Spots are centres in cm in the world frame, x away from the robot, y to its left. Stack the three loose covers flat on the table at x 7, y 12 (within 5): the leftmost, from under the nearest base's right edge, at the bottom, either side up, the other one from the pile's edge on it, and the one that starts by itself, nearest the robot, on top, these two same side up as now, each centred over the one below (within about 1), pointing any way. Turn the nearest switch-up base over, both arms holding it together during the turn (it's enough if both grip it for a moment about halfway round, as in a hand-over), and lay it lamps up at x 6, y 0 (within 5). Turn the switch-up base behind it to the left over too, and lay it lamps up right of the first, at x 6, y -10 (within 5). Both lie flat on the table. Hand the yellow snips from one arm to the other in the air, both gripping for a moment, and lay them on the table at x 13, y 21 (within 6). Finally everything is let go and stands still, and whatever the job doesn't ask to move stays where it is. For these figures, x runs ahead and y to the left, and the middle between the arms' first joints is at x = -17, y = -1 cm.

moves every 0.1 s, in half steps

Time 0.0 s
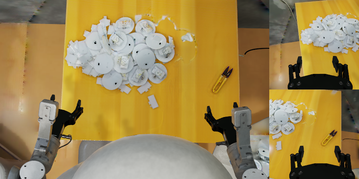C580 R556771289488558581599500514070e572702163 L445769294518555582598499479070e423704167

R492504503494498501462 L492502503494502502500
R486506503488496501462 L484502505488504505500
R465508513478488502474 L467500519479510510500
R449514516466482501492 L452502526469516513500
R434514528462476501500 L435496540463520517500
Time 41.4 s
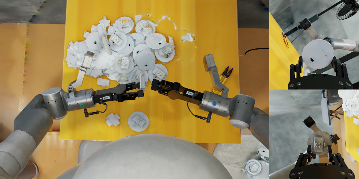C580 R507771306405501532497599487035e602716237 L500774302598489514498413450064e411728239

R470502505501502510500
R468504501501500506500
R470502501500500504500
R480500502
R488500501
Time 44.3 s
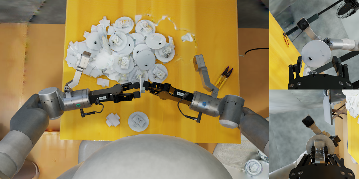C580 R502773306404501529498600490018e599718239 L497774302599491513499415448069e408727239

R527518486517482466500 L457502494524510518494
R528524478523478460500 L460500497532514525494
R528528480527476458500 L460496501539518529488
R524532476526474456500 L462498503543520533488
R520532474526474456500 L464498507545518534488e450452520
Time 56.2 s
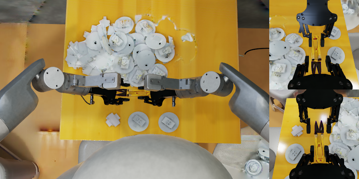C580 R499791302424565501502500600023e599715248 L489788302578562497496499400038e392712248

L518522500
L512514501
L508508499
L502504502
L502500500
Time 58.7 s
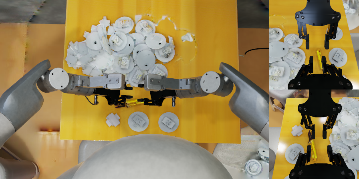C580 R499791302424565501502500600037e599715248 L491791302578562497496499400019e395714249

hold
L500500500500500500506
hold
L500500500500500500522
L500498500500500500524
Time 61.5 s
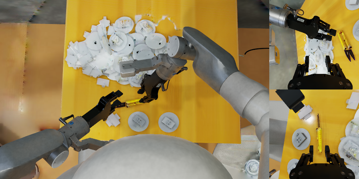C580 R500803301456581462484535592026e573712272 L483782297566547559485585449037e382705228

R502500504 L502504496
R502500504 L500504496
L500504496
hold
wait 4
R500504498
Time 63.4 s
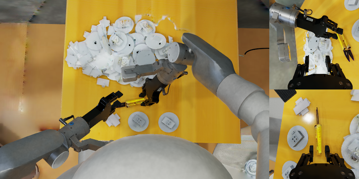C580 R501811299456582462485535592025e571712272 L483782297566547558485585449037e382705228

R498500498500498500492
R498500500500498500485
R500500500500500500487
R500500498500500500489
R500500498500500500492
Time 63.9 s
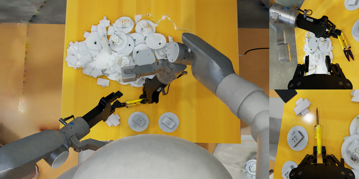C580 R501811299456582462484535592010e571712272 L483782297566547558485585449037e382705228

R500500500500500500495
R500500500500500500495
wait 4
R500494500
R500490500
R499470506500512500490
R497452510498522498490
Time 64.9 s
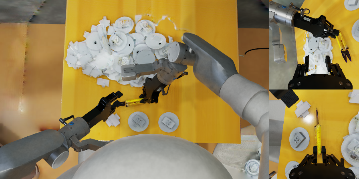C580 R501807300455582464490535593010e575712271 L483782297566547558485585449037e382705228

R495432512498534496490
R493420513498544496490
R494424504498540498490
R496436498498536498490
R494456495498524498490
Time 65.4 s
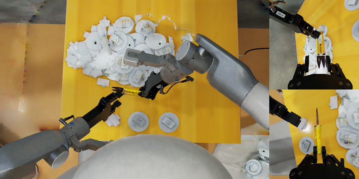C580 R499790302449584479524537590010e588711265 L483782297566547558485585449037e382705228

R496474494498514500490
R498488496498506502490
R500498496
hold
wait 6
L504502504
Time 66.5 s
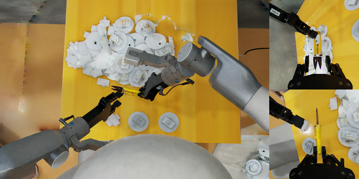C580 R499788301448583481527538589010e590712263 L483782297566547558485585449037e382706228

L506506505
L513514515
L518518523
L522518526
L522520526
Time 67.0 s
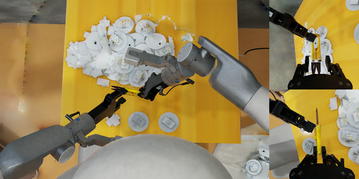C580 R499788301448583481527538589010e590712263 L487787300566547558485585449037e386710230

L516514523
L510508519
L505504514
L503500508
L500500504500500500494
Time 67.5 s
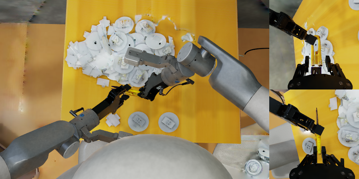C580 R499788301448583481527538589010e590712263 L489789303566547558485585449037e389713231

L498500504500500500494
L498498504500500500488
L498498504500500500488
L498500502500500500488
L498500502500500500488
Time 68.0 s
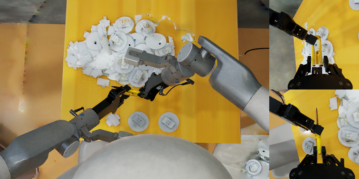C580 R499788301448583481527538589010e590712263 L489789303567547558485585449028e389713231

L498500502500500500494
L498500502500500500494
L498500500500500500494
L500500500500500500504
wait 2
R500500500500500498509
hold
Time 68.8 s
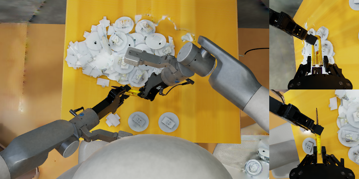C580 R499788301448583481527538588010e590712263 L489788303567547558485585449028e389713231

hold
hold
hold
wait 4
R500500500500500500518
R500500500500500500518
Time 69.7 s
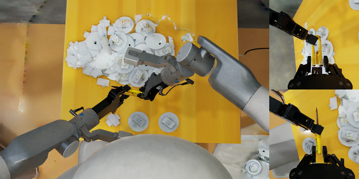C580 R499788301448583481527538588020e590712263 L489789303567547558485585449028e389713231

R500498502500500500512
hold
hold
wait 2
R504496502 L500500500
R510490503
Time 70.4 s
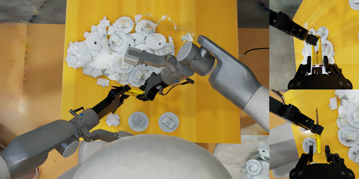C580 R499787302448583480527538589027e591711263 L489789303567547558485585449028e388713231

R533480505 L490502503498498500500
R549472506 L480502504
R574472502 L462508501486494501500
R592472494 L448514500474490500500
R607478489 L439518495462484501500
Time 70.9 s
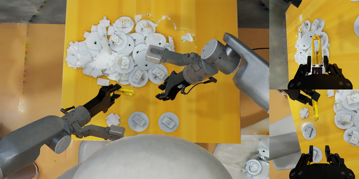C580 R516781301448583480527538589027e602705258 L480791304562556555489576436028e385709231

R611480485 L433524492454478502500
R599486484 L431524490452478502500
R583490485 L429526490450478502500
R551494490 L429524494450476502500
R528496494 L428524498452476504500
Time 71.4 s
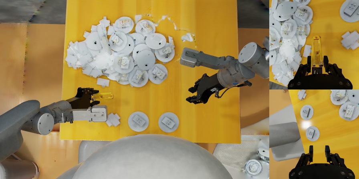C580 R536778298449584481528537589027e613696250 L462799300552579534505536407028e381704232

R508498495 L432532500452476504500
L436536503452476502500
L454540506462482501500
L467542511470484503500e525532516
L484534505482490502500e523530508
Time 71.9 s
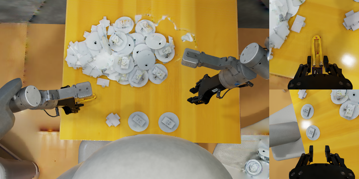C580 R536778297448583481527537589027e614696250 L449809300546588511521501402028e384707236

L495526506492494499500
L498518498
L502508502
L504502500
hold
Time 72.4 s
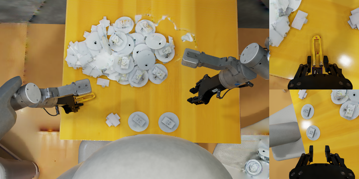C580 R536778297448583481527538589027e614696250 L448812300546588510523499403028e386709237

hold
hold
L502500500502502500515
L502500500502502500515
L500498500500500500511
L500494500
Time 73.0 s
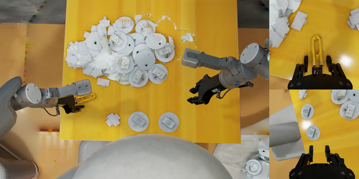C580 R536778297448583481527538589027e614696250 L449812300546588510523499403042e385708237

L494480499
L488466497
L471444492
L461426487
L455430490
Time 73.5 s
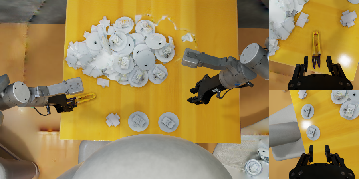C580 R536778297448583481527538589027e614696250 L444799299546588510523499403042e379700234

L461442489
L475466492
L486484495
L496494494
hold
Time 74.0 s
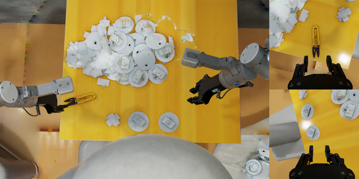C580 R536778297448583481527538589027e614696250 L439793298546588510523499403042e375693232

hold
hold
hold
hold
hold
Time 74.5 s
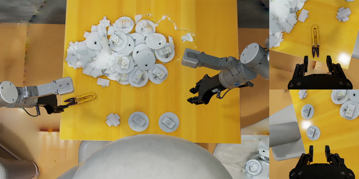C580 R536778297448583481527538589027e614696250 L439793298546588510523499403042e375693232

hold
hold
hold
hold
hold
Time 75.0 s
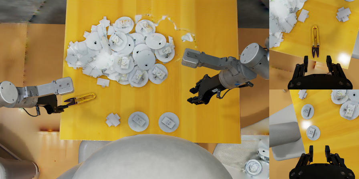C580 R536778297448583481527538589027e614696250 L439793298546588510523499403042e375693232

hold
hold
hold
hold
hold
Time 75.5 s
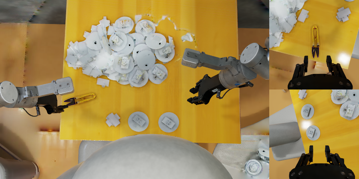C580 R536778297448583481527538589027e614696250 L439793298546588510523499403042e375693232

done
